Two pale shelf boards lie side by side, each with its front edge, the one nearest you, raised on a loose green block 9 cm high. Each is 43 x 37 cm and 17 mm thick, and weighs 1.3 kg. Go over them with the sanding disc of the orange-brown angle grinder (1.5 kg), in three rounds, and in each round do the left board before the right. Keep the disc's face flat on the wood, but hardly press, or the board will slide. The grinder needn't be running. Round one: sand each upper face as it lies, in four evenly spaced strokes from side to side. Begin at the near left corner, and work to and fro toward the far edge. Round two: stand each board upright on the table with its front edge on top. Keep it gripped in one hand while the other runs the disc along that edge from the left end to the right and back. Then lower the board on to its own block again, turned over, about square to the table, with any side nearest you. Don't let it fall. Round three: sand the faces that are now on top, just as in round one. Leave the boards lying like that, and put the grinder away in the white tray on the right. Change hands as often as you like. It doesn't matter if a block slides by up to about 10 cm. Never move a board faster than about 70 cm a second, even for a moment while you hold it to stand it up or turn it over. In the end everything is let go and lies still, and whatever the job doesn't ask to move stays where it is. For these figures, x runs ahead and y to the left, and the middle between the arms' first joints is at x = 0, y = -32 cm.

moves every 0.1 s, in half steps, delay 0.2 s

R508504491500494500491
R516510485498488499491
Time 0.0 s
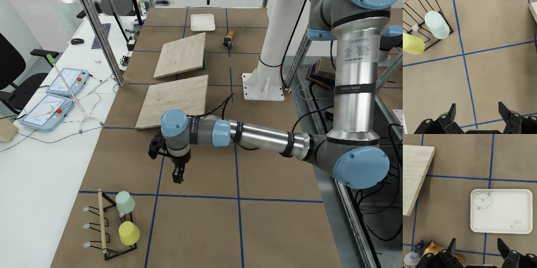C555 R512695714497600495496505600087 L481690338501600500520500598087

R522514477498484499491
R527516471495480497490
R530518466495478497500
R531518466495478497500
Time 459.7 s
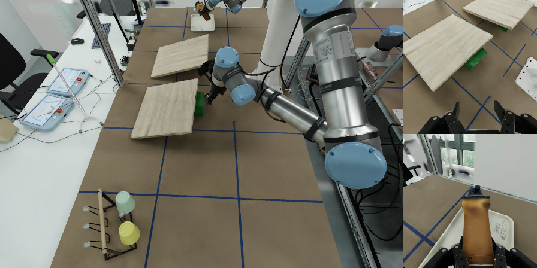C555 R502729744469569566590499543055 L515681427493595531575484564074

R499538498
R499536498
R499534498
R499532498498498501490
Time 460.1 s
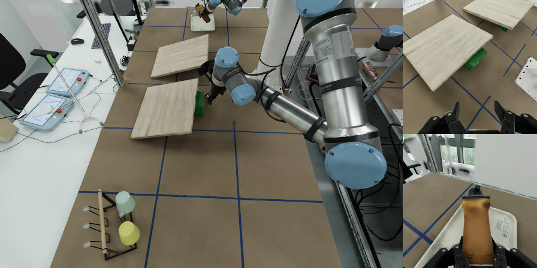C555 R502733744469569565590500543055 L515681427493595531575484564074

R499530498
R499526498
R499524498
R499520498
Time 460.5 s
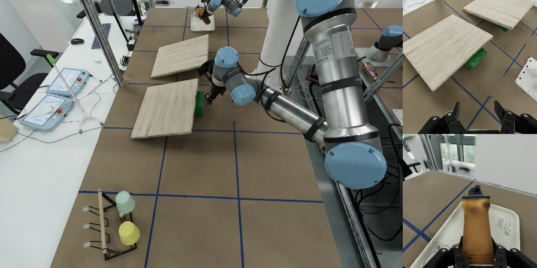C555 R502737743468569565590500544055 L515681427493595531575484564074

R499520498
R499518498
R499516498
R499514498
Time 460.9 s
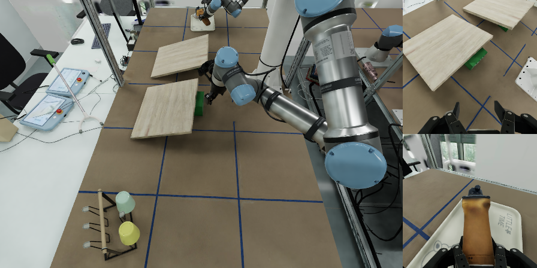C555 R502740743468570565590500544055 L515681427493595531575484564074

R499510498
R499510498
R500510500
R500510500
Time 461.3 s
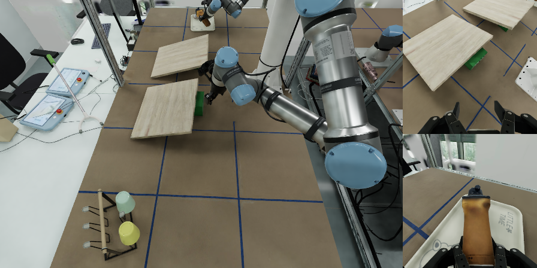C555 R502741743468570565590500544055 L515681427493595531575484564074

R500508500498500501490
R500508500
R499508498
R499508498
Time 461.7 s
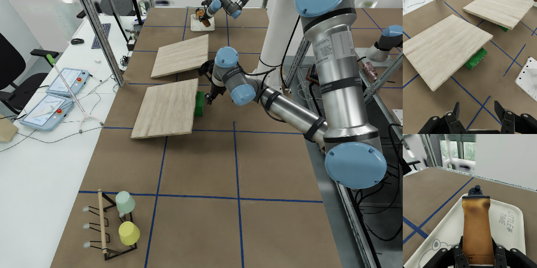C555 R502742743468570564590501544055 L515681427493595531575484564074

R499508498
R499510498
R500510500
R500510500
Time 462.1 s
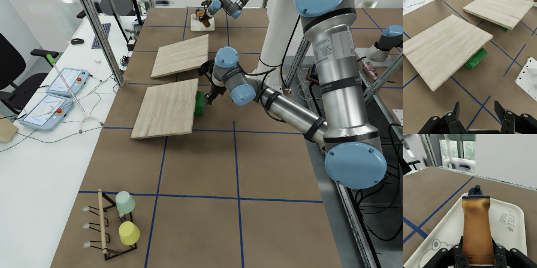C555 R501743743468570564590501544055 L515681427493595531575484564074

R502510499
R502508499
R501506498
hold
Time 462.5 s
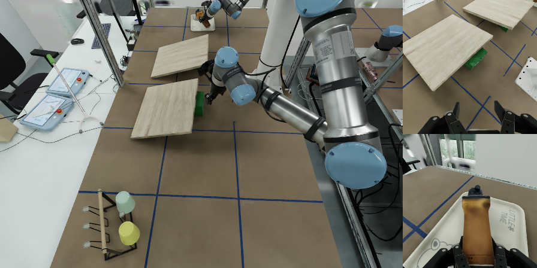C555 R502744743468570564590501544055 L515681427493595531575484564074

hold
hold
hold
R500500500500500500520
R500500500500500500520
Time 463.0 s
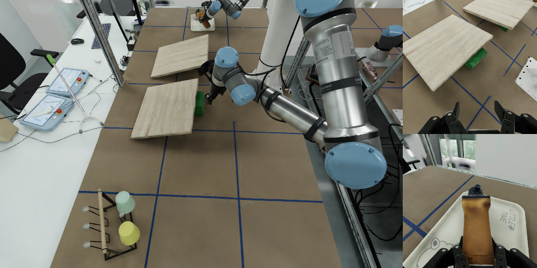C555 R502745743468570564590501544055 L515681427493595531575484564074

R500500500500500500520
R500500500500500500520
R500500500500500500519
hold
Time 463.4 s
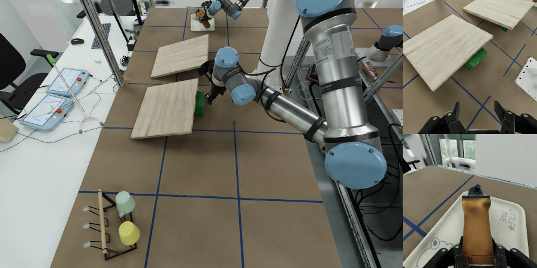C555 R502745743468570564590501544070 L515681427493595531575484564074

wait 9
R504480493
R507462483
R514428471
R521402465
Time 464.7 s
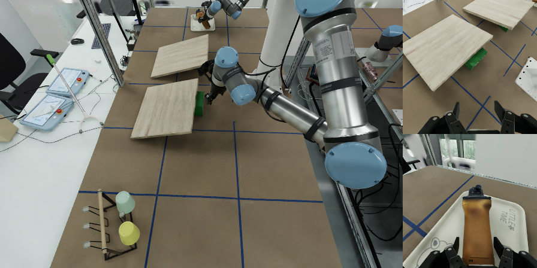C555 R502744742468570564590501544074 L515681427493595531575484564074

R523376460
R525356457
R521344460
R521334465
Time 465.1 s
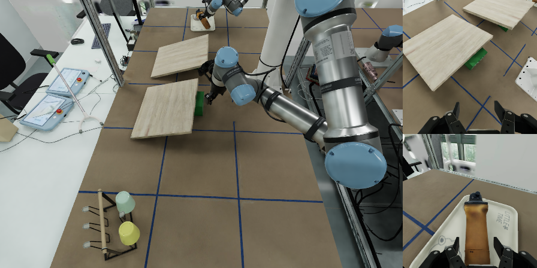C555 R504732738468570564590501544074 L515681427493595531575484564074

R517342472
R516350476
R513374481
R511396486
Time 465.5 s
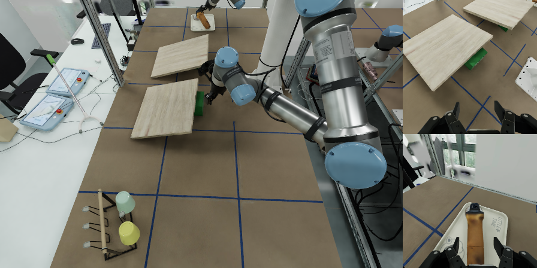C555 R506711733468570564590501544074 L515681427493595531575484564074

R508430491
R505456496
R504476499
R502488499
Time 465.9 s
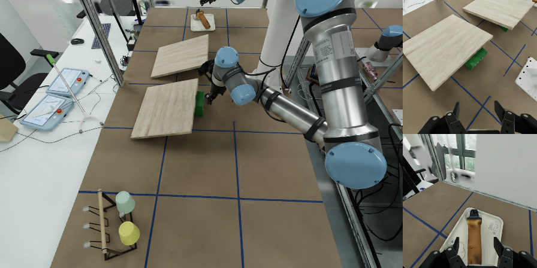C555 R507701732468570564590501544074 L515681427493595531575484564074

R502494501
R502496501
hold
hold
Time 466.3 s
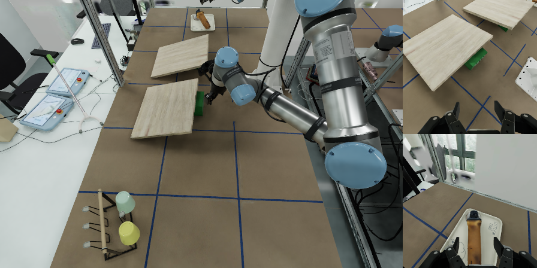C555 R507700732468570564590501544074 L515681427493595531575484564074

hold
hold
hold
hold
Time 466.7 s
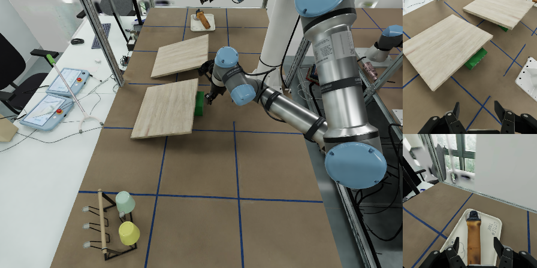C555 R507700732468570564590501544074 L515681427493595531575484564074

hold
hold
hold
hold
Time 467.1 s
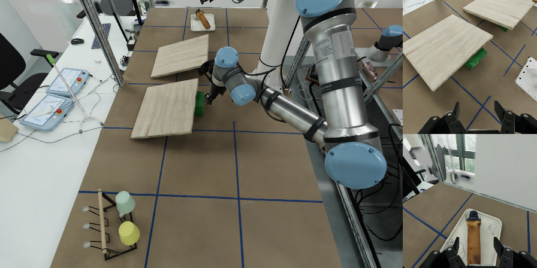C555 R507700732468570564590501544074 L515681427493595531575484564074

hold
hold
hold
hold
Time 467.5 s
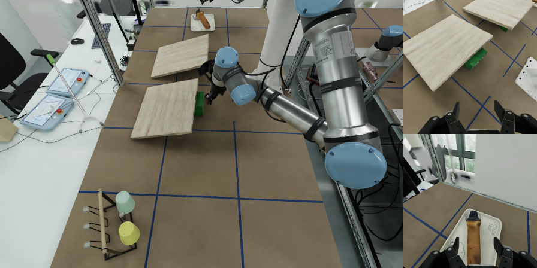C555 R507700732468570564590501544074 L515681427493595531575484564074

done
